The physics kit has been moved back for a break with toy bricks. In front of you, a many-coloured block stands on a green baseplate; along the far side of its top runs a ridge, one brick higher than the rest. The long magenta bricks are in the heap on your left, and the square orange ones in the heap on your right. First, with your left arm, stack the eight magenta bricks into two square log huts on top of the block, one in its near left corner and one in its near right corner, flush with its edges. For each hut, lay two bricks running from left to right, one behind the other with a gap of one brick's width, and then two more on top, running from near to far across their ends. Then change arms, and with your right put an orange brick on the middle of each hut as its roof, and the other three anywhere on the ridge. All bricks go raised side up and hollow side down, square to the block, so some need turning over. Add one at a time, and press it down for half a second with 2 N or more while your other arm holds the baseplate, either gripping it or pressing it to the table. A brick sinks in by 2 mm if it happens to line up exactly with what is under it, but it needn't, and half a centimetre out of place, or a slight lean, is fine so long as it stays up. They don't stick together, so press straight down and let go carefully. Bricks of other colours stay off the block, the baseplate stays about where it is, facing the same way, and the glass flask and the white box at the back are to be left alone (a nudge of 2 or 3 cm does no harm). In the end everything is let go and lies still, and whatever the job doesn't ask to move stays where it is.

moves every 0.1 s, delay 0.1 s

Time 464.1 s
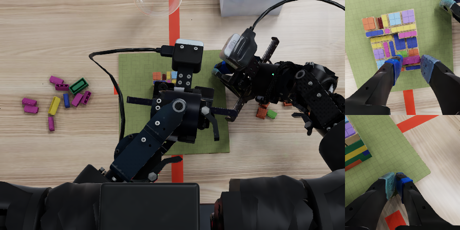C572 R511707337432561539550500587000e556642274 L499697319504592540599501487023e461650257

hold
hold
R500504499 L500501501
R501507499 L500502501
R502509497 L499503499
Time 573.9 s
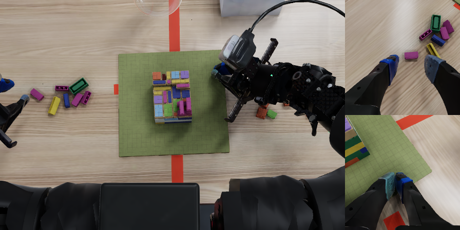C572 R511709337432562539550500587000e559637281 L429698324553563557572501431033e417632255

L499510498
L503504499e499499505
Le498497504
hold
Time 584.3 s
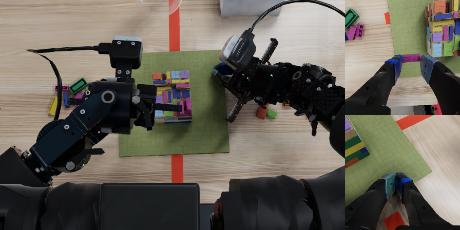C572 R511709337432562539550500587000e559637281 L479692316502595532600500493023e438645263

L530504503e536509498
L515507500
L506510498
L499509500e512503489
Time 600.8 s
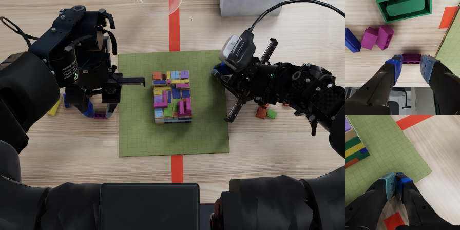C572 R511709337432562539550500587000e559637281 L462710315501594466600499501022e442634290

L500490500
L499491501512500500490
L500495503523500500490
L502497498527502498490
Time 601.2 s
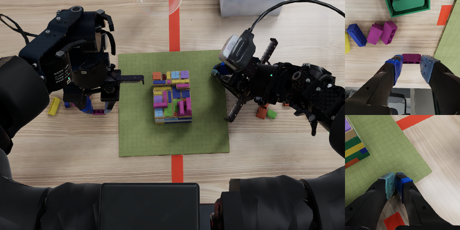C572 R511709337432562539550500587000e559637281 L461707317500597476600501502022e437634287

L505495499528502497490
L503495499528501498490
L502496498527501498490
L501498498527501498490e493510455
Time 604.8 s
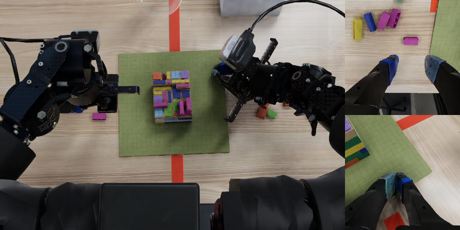C572 R511709337432562539550500587000e559637281 L461699316501600495600499501033e433641272

L498506503472500502500
L493509502484500504500
L494511501495499503500
L497509498
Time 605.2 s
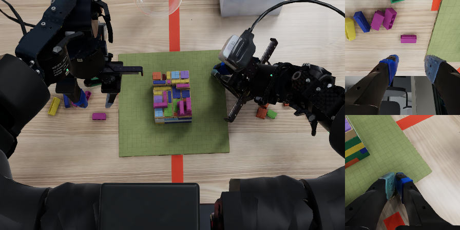C572 R511709337432562539550500587000e559637281 L461701317501595467600499501033e439635288

L499504498e499497503
Le498496503
L497500501
L497500501
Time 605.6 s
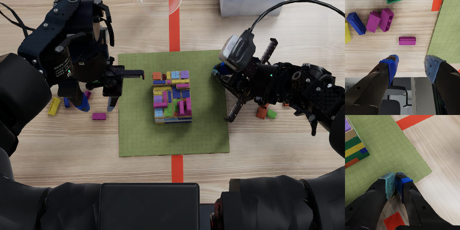C572 R511709337432562539550500587000e559637281 L462702316502594466600498500033e439634288

L498501501
L498501500
hold
hold
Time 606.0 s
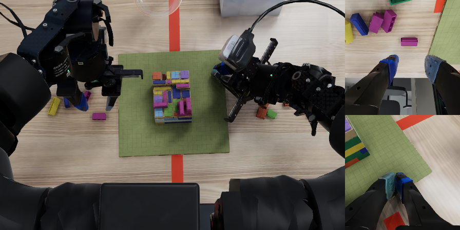C572 R511709337432562539550500587000e559637281 L461703316501594466600499501033e439634288

hold
hold
L501506500
L501512500
L502514498
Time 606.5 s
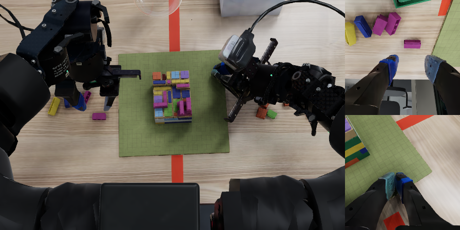C572 R511709337432562539550500587000e559637281 L460704317500594467600500501033e439634289

L503513497
L502510497
L502508497e505498505
L502506498e503496505
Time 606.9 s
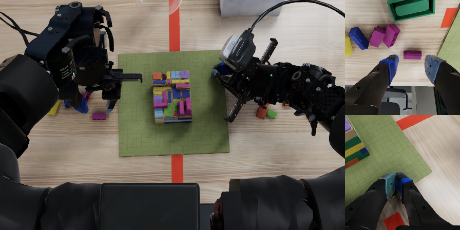C572 R511709337432562539550500587000e559637281 L461708316501594467600500501033e442635289

L499503500
L500501501500501501480
L503501499500501500480
L503500499500501500489
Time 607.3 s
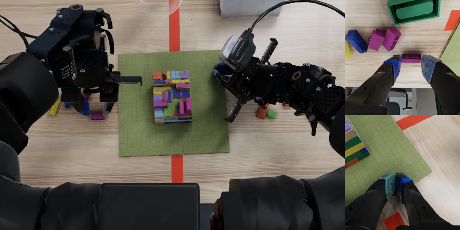C572 R511709337432562539550500587000e559637281 L460710316500594466600501501023e442634290

L502500499500500500492
L501500500500500500492
L501500500500500500492
L501496499
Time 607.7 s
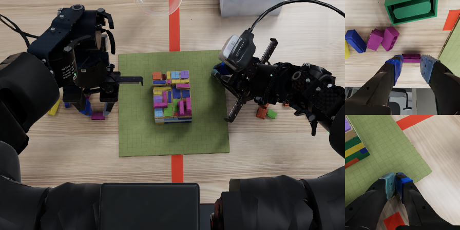C572 R511709337432562539550500587000e559637281 L461710316500594466600501501022e442634290

L502490499
L500490500512501499490
L497494500525500499490
L497496496530501498490
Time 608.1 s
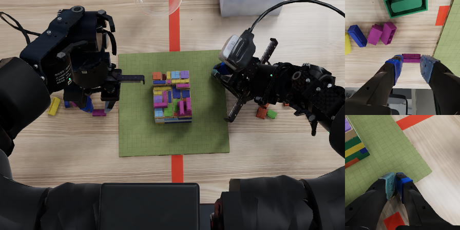C572 R511709337432562539550500587000e559637281 L461707317499598478600501501022e437634286

L500495495530502498490
L499496496530501498490
L499498495530501498490
L497499494529500498490
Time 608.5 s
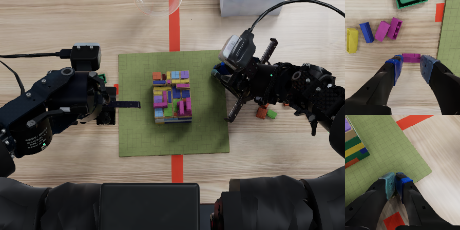C572 R511709337432562539550500587000e559637281 L460706316500598522600500500022e425636269

L496499494529500498490e499507448
L494500494529499499490e506508448
L496502493529498499490
L497503493529499499490
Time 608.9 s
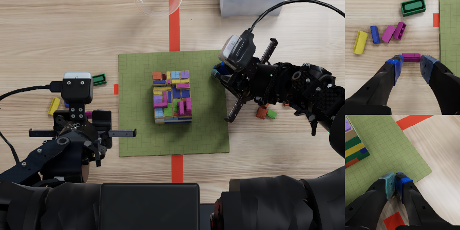C572 R511709337432562539550500587000e559637281 L459705316500578562600500500022e425639251

L494504493528499500490
L492505493528499500490
L492506493529499500490e533514486
L493510494516499501490e526511494
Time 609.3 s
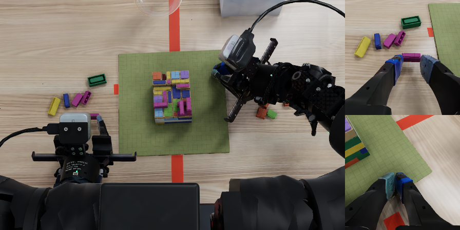C572 R511709337432562539550500587000e559637281 L458704315502544590600498499022e433642241

L494515494502498502490
L496507500
L498503502
L498501502500500500514
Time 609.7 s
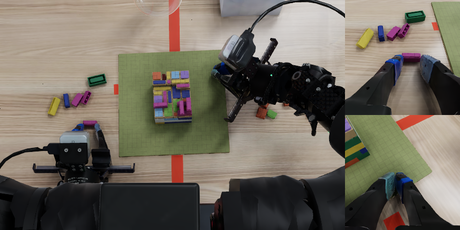C572 R511709337432562539550500587000e559637281 L457708313500537593600500500022e439644240

L499500501500500500512
L498500501500500500509
L498500501
L498500501
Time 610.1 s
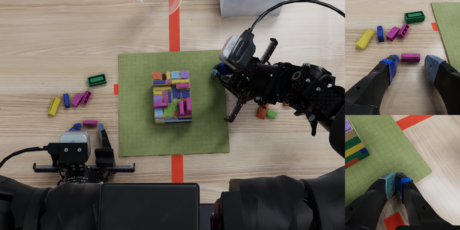C572 R511709337432562539550500587000e559637281 L457708313500537593600500500033e439644240

hold
L499494501
L500488500
L500486499490500501500
L500490498478500501500
L502485500476500499500
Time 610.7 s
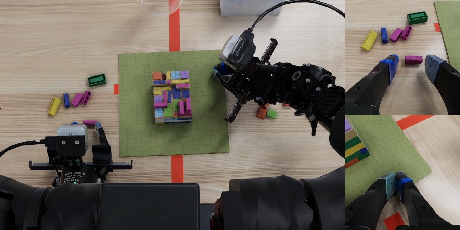C572 R511709337432562539550500587000e559637281 L456706312498548588600502501033e435642239

L505485500476501498500
L505486500475501499500
L504485501476501500500e491497514
L505485501476501500500e497501516
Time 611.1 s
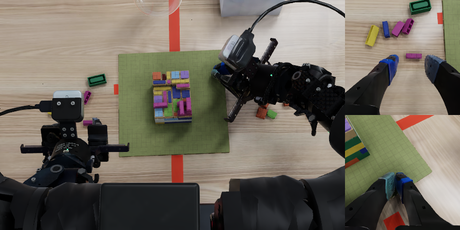C572 R511709337432562539550500587000e559637281 L456702312499577564600501501033e425637244

L502487501475500500500
L501493504476500500500
L499501502476500501500
L500509498485500500500e513510512
